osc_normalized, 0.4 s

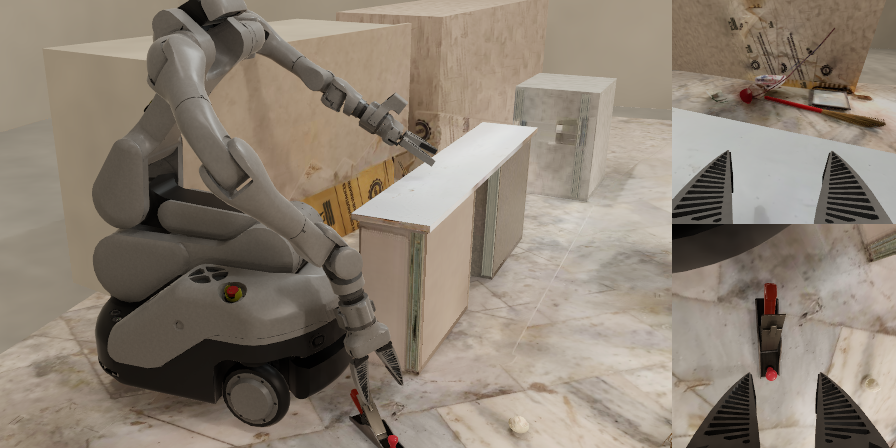R 479 -164 137, 29 7 -95, 64 73 25, 84. L 431 512 517, 84 14 -53, 16 -99 0, 119. Camera 872 -1616 1090, -31 89 -34, 94 33 0

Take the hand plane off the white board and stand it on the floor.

[0.001, 0.000, -0.001, 0.002, 0.004, 0.001, -0.40, 0.001, -0.001, 0.000, 0.000, 0.000, 0.000, -0.98]
